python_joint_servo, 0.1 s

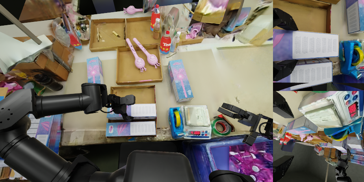R joints 37 -69 -31 -81 79 -64 -48, 361 -393 174, 53 81 -25, -3 31 95, 107. L joints 50 129 38 -130 73 35 -19, 327 115 116, 2 -37 -93, -100 -6 0, 82. Camera 162 18 909, 36 9 -93, 4 -100 -8
right.servo_j([0.645, -1.204, -0.544, -1.418, 1.383, -1.120, -0.830])
right.gripper.move(0.107)
left.servo_j([0.879, 2.246, 0.657, -2.276, 1.277, 0.607, -0.326])
left.gripper.move(0.082)

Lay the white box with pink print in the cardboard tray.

right.gripper.move(0.108)
left.servo_j([0.915, 2.229, 0.636, -2.266, 1.232, 0.570, -0.317])
left.gripper.move(0.065)
